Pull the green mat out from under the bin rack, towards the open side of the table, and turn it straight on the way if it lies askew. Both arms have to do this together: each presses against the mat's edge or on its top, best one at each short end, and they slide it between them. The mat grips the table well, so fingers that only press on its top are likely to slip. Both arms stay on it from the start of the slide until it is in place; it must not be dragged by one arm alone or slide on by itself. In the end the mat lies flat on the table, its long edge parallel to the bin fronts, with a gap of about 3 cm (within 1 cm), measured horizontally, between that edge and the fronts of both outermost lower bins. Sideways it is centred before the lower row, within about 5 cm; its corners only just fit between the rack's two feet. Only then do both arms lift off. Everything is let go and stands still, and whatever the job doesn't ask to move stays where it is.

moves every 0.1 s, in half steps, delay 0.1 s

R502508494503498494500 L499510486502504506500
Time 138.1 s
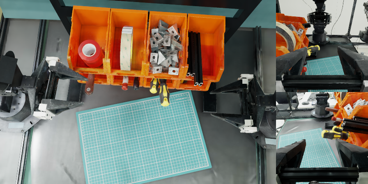C575 R550651283401515506506501600057 L467638288600499491491496401057

R503516488505494490500 L496520474505510512500
R504526480513488483500 L494536452508518521500
R505532467518484476500 L493542440512524525500
R504522476515486483500 L494526454509518517500
R502522474517484483500 L494526454511518517500
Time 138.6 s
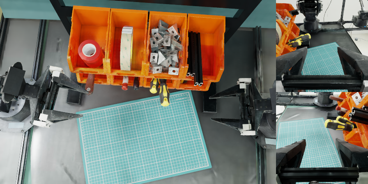C575 R552658280404527502500494600057 L466646280597514481481500402057

R502524474521482482500 L494534450514520519500
R500516478515486487500 L497522458511516513500
R500518478517484487500 L497524458513518513500
R500522476523480482500 L496530454515520517500
R502530470526476480500 L494540446520524520500
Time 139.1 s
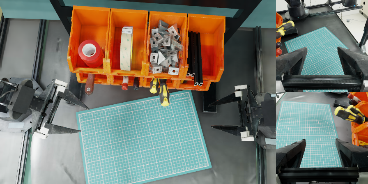C575 R554667275410542496485479597057 L464657270589532469465507406057

R502532470526474480500 L493542444522524520500
R502532472527474482500 L494542448520524518500
R502532474527474482500 L496542450521522516500
R500530474527472482500 L496542454519522516500
R500532476527472482500 L496540454521522514500
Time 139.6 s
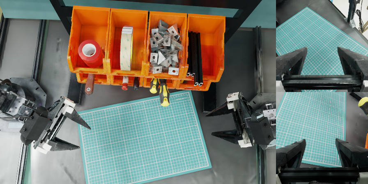C575 R556677269420559490462463585057 L462670259576553462447517417057

R500530476527472484500 L496536456519522514500
R500530476527470484500 L497538458521522514500
R500530476527468484500 L499538460521520514500
R498528478525470486500 L499536460519518514500
R498528478523470486500 L499534462521520512500
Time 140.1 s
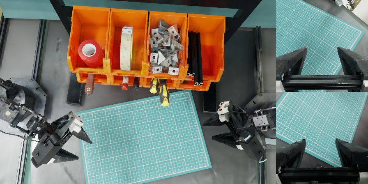C575 R557687266431572488441455566057 L460681252562569462433522429057

R500530478523468484500 L499536464523520512500
R498528480523468484500 L499536466523518512500
R500528480523468484500 L499534466523518512500
R498526480521468484500 L499534468521518512500
R499526482521468484500 L502532470521518512500
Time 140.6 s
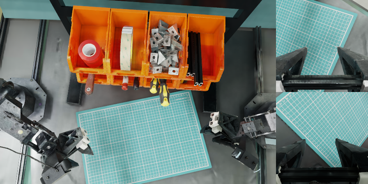C575 R559697263447584488419455537057 L459693246546584470419525447057

R497526484519468484500 L500532470523518512500
R499528482519466482500 L500530470523518512500
R499526484518468480500 L500528472523518514500
R499524484518468480500 L502528476523516514500
R497512486511478489500 L503512482515510509500
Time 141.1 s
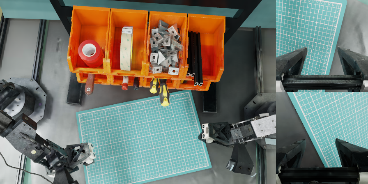C575 R561704261463592490407464511057 L457703242532593481410523462057

R497512488509480489500 L503508484513510509500
R495510488509480487500 L503508484513510509500
R497510490509480487500 L503508486513508509500
R497508490507482487500 L503506486513508509500
R497506490507484487500 L503502488511508509500
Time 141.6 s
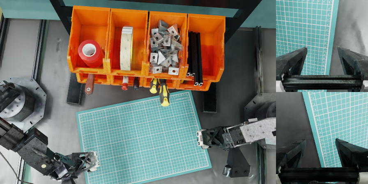C575 R562709260476597494403476493057 L457709240521598494405518474057

R497506490507484487500 L501502488511508511500
R495504490507484487500 L501500488509506509500
R497504492507484487500 L501498488509506511500
R495500492505486488500 L503496490509506511500
R495498492503490492500 L503492492507502507500
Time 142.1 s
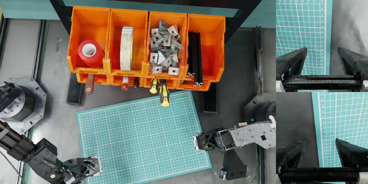C575 R562712260488599498403488481057 L457712239510599504402511481057

R495494492 L505486490
R493492493 L505484490
R496492494 L503482490
R493490493 L503482492496500496500
R496492494 L503482492496500496500
